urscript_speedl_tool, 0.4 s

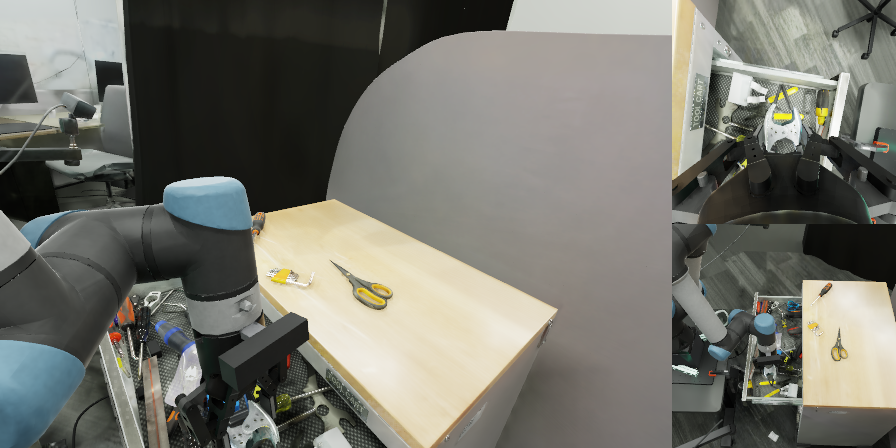R -73 402 270, 14 98 -12, -63 0 -77, 56. Camera 390, 4 41 91, 100 -9 0

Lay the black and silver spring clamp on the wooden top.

speedl(in_tool([0.055, -0.072, -0.106, 0.00, 0.00, 0.00]), a=5)
rq_move(208)
